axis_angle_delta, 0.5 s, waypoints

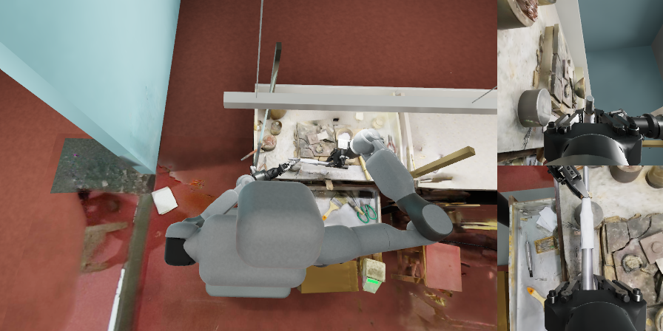R 405 -369 103, 1 22 -98, 100 -8 -1, 23. L 413 -223 118, 49 -87 -5, -4 -8 100, 20. Camera -19 17 1312, 32 0 -95, 2 -100 1

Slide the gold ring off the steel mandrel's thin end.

right position: 0.2 -0.5 -0.5; rotation: -0.26 -0.83 0.50 0.1; gripper: 0.0
left position: 0.7 7.0 0.2; rotation: 0.93 -0.30 -0.19 5.3; gripper: 0.0
